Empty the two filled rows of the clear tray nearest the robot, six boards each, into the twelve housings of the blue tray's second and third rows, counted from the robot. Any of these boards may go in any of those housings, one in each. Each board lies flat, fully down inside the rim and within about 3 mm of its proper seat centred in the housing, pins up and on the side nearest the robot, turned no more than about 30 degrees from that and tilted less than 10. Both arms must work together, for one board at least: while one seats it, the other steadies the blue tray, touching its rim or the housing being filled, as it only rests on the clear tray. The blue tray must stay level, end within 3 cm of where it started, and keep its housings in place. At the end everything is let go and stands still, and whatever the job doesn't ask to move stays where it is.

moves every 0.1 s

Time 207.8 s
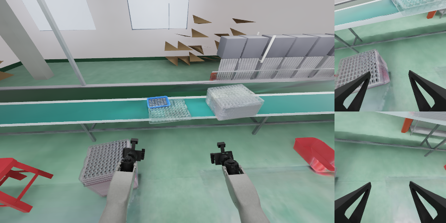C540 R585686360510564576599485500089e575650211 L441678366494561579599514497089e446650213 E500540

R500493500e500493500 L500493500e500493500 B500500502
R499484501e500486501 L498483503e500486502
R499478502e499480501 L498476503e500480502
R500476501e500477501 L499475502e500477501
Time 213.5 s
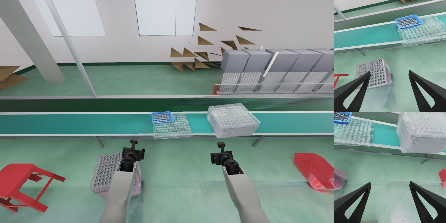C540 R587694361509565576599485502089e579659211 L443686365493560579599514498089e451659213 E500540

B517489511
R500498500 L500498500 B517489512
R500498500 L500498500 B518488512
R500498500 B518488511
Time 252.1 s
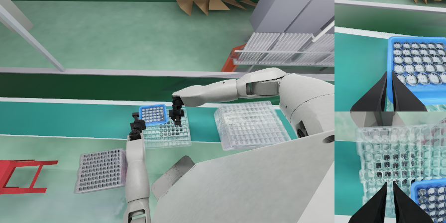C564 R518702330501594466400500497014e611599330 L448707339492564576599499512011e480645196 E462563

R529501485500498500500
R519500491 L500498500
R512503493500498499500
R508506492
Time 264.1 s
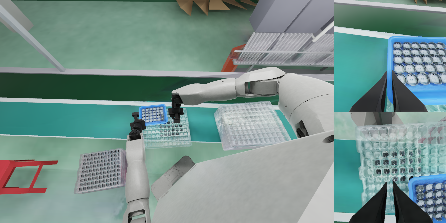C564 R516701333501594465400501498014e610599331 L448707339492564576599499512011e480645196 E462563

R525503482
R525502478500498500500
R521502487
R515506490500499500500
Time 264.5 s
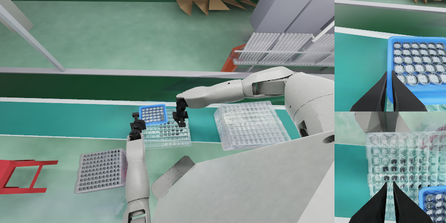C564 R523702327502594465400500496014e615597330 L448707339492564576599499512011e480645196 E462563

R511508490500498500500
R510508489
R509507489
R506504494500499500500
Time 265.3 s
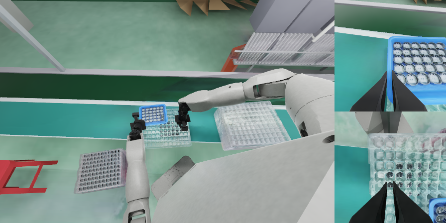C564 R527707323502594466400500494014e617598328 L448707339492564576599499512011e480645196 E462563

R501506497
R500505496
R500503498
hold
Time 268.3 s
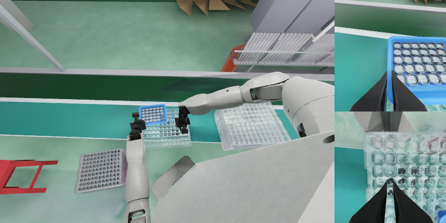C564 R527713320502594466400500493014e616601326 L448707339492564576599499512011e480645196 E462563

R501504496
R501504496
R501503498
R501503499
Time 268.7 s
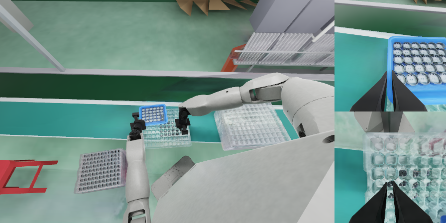C564 R528714319503594465400500493014e615602326 L448707339492564576599499512011e480645196 E462563

R501503499
R501503499
R501503498
R501503499
R501503499
R501503499
R501503498
R501503499
R501503499
R501503499
R501503498
R501503498
R501503499
R501503499
R501503499
R499501500
R497500502
R496500503
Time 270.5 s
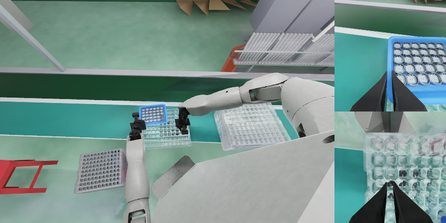C564 R528714319503594465400501493014e615602326 L448707339492564576599499512011e480645196 E462563

R495500503
R494499503
R494499503
R495500503
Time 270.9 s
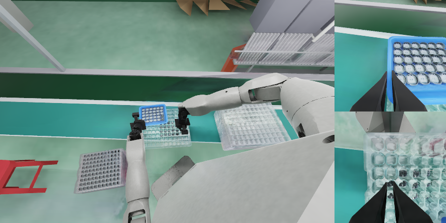C564 R528714319504593465400501492014e615602326 L448707339492564576599499512011e480645196 E462563

R495500502
R495500502
R495500502
R495500502
R495500502
R495500502
R495500502
R495500503
R495500502
R495500502
R495500502
R494500503
R493500504
R492500504
R491500504
R492500503
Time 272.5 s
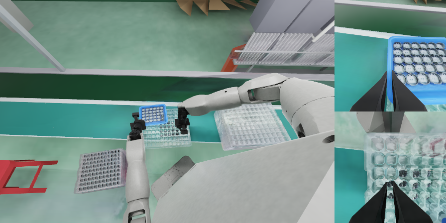C564 R528714319505593464400502492014e614602326 L448707339492564576599499512011e480645196 E462563

R493501503501502502500
R493501502501502502500
R492500503502502502500
R492500503502502502500
R495499501
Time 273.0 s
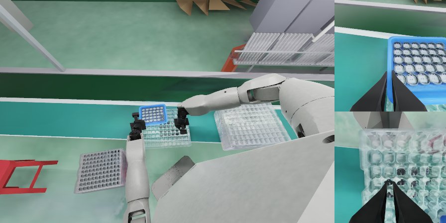C564 R526715320503594466400501494014e614603326 L448707339492564576599499512011e480645196 E462563

R498498500
R498498500
R498498500
R499498499
R499498499
R499498500
R499498500
R499498500
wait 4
R501499498
R501500496
R502499497500503500500
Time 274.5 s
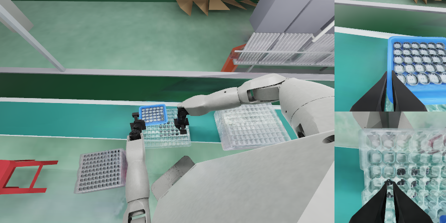C564 R526715320502594466400501495014e614603326 L448707339492564576599499512011e480645196 E462563

R502498499500506500500
R504499499500507500500
R506499496499507499500
R506498497499504499500
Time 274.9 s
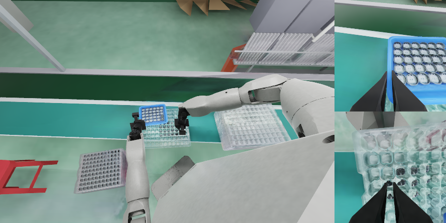C564 R525716319499594467400500504014e615603325 L448707339492564576599499512011e480645196 E462563

R506498498
R506498499
R506498498
R506498499
R504497499
R503498499
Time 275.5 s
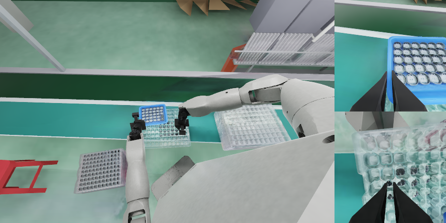C564 R525716319498594466400499505014e615603325 L448707339492564576599499512011e480645196 E462563

R502498499
R501498500
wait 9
R501499500
R501499501500496500500
R502499502500493499500
R503500502500492499500
R505501500500492499500
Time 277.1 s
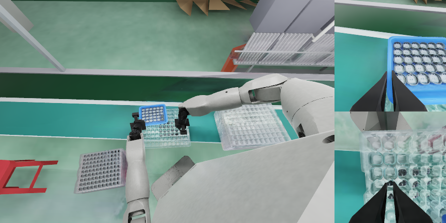C564 R526715319501594465400500497014e615602326 L448707339492564576599499512011e480645196 E462563

R502500498501496500500
R501500496
R501501497
R501501496
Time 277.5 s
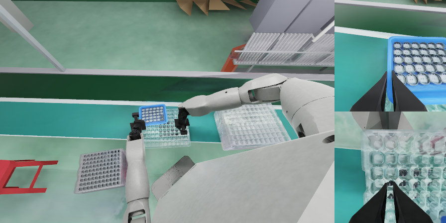C564 R526715319501594466400500494014e615602326 L448707339492564576599499512011e480645196 E462563

R502501497
R502500497
R502500497
R502501497
R502500497
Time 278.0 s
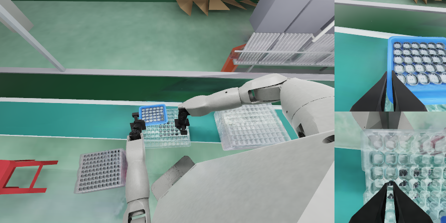C564 R526715319502594466400500494014e615602326 L448707339492564576599499512011e480645196 E462563

R502500498
R502500498
R502500498
R501500498
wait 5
R501499499
hold
R500498500500502500500
R501497500500504500500
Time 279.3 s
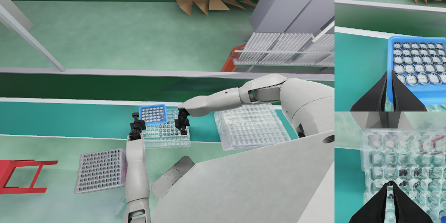C564 R526715319501594467400500495014e615603326 L448707339492564576599499512011e480645196 E462563

R501497500499506500500
R502498499499506500500
R501498499500505500500
R502498499500505500500
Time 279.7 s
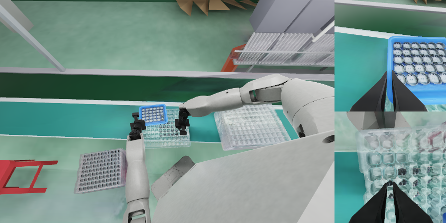C564 R526715319499594467400499502014e616602325 L448707339492564576599499512011e480645196 E462563

R501498499499506500500
R501498500499506500500
R501497502500503500500
R501497502
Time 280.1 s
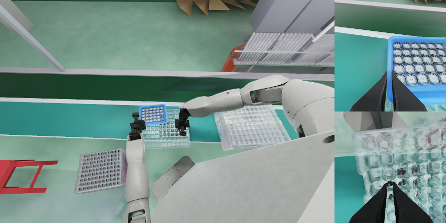C564 R526716318497594467400499508014e616603325 L448707339492564576599499512011e480645196 E462563

R501497502
R501497503
R501497503
R500497502
R500497502
R500497502
R500497502
R500497502
R500497502
R500498502
R500498502
R500498501
R500498502
R500498501
R500498501
R500498502
R499498503
R500496506500499500500
R500494508501498500500
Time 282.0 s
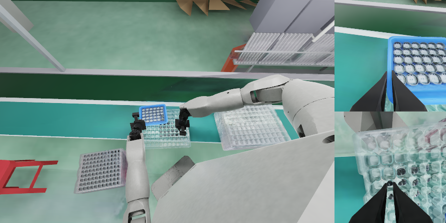C564 R526715318497594466400499507014e617602325 L448707339492564576599498512011e480645196 E462563

R499487507501496500500
R498481504500495500500
R503481503500494501500
R506483504501495502500
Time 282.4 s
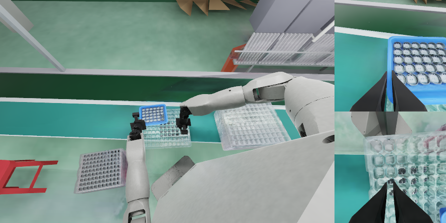C564 R528711318500594465400501502014e618600326 L448707339492564576599499512011e480645196 E462563

R508492504501496501500
R507498503500496501500
R502500502500497501500
R497501501
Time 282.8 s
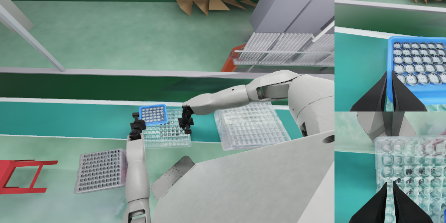C564 R533710319503594465400502496014e621598326 L448707339492564576599499512011e480645196 E462563

R494503499
R493503498
R492502497
R492502498
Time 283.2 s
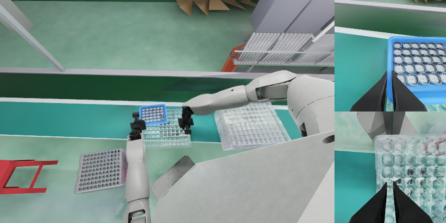C564 R533711319503594466400502496014e620598326 L448707339492564576599499512011e480645196 E462563

R493501499
R494499500
R493498500
R493498500
